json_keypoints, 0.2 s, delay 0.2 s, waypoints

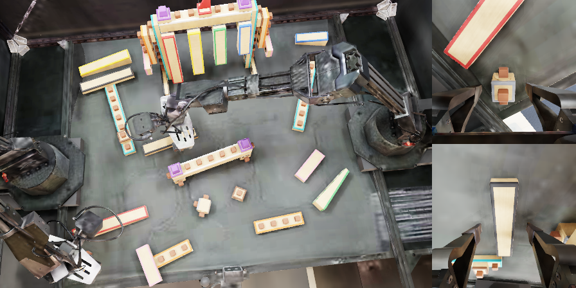R 62 118 28, -6 26 -96, -97 -24 0, 64. L -244 371 24, 0 1 -100, -57 -82 -1, 64. Camera -273 25 910, 32 -2 -95, -11 -99 -1
{"right": {"points": [70.0, 86.1, 143.4, 102.8, 127.8, 27.9, 21.6, 107.5, 27.9]}, "left": {"points": [-243.7, 370.0, 143.6, -267.5, 336.6, 23.4, -220.1, 405.5, 23.9]}}

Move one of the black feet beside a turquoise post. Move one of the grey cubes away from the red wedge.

{"right": {"points": [68.3, 87.5, 129.6, 95.7, 126.4, 13.9, 26.4, 110.2, 13.9]}, "left": {"points": [-243.4, 370.8, 144.1, -263.7, 342.3, 24.0, -223.2, 400.0, 24.2]}}
